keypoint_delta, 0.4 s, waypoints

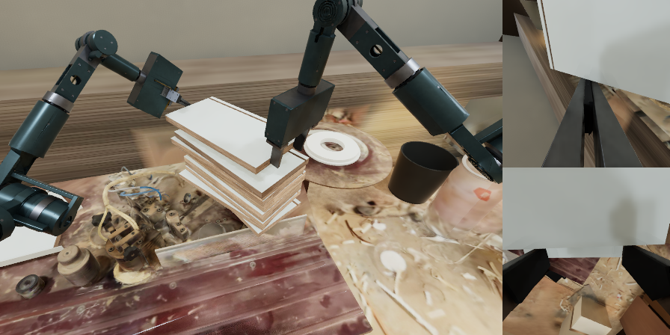R 85 327 448, -11 99 10, 68 0 73, 80. L -204 329 707, 53 69 49, -47 72 -51, 0. Base. Camera 684, 0 64 77, 100 0 0

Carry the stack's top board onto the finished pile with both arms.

R499499501498500501498500501 L502497500503500497503500497 B500500500
